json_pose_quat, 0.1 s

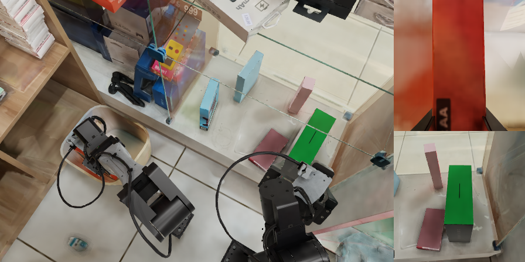R 193 -114 317, 85 0 -53, -1 -100 -1, 98. L 33 399 25, -5 42 -91, 100 0 -5, 30. Camera -73 -11 1065, 30 18 -94, 51 -86 0
{"right": {"position": [0.193, -0.114, 0.317], "rotation": [0.002, -0.875, 0.005, -0.484], "gripper": 0.098}, "left": {"position": [0.033, 0.399, 0.025], "rotation": [0.171, -0.693, -0.687, -0.135], "gripper": 0.030}}

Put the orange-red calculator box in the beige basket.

{"left": {"position": [0.032, 0.395, -0.005], "rotation": [0.195, -0.699, -0.682, -0.092], "gripper": 0.018}}
